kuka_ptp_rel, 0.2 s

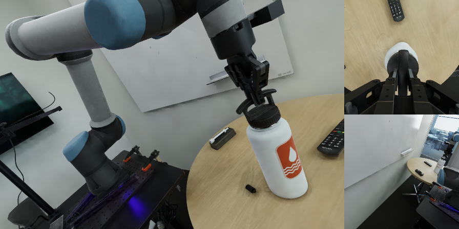R joints -256 -65 86 -111 -90 -40, 597 284 287, 0 1 -100, 81 -59 0, 16. Camera 771 -50 455, -79 54 -31, 61 63 -48

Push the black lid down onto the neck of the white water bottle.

GRIP(0.0)
